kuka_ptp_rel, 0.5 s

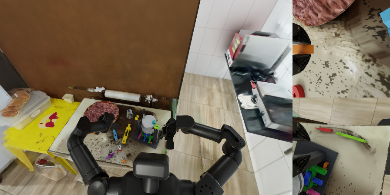R joints -102 -52 98 -121 10 -19 74, 391 -106 205, 17 11 -98, 0 99 12, 25. L joints 71 137 37 -90 12 48 -59, 489 477 72, -1 52 -86, -100 -3 0, 18. Camera -121 26 1207, 68 1 -73, 4 -100 2

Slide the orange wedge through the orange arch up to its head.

R: GRIP(25.0)
L: PTP_REL {A1 -8.09, A2 2.85, A3 -7.49, A4 -22.73, A5 -11.37, A6 3.35, A7 3.13}
L: GRIP(0.0)
